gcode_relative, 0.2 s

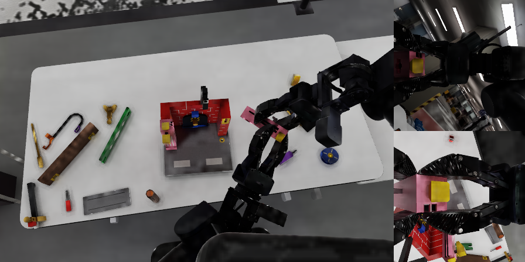R 388 -173 240, 6 57 -82, 41 74 54, 43. L 343 -180 280, 76 -60 24, -41 -73 -54, 36. Camera 141 58 925, 35 -7 -93, -19 -98 0

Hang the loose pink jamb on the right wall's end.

T1 G91 G1 X1.0 Y-0.5 Z1.1 A0.0 B0.0 C0.0 S51.0
T2 G91 G1 X0.0 Y0.0 Z0.5 A0.0 B0.0 C0.0 S0.0
